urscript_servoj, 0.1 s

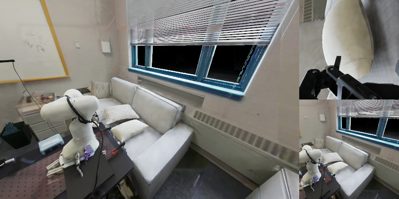R joints 83 95 -1 -69 -54 98 72, 248 359 88, 74 -62 -28, -25 13 -96, 87. Camera -26 -617 996, 65 62 -44, 71 -70 4
servoj([1.4547, 1.6520, -0.0091, -1.2095, -0.9462, 1.7075, 1.2566])
rq_move(1)

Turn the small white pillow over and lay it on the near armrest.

servoj([1.4540, 1.6557, -0.0001, -1.1915, -0.9325, 1.6664, 1.2046])
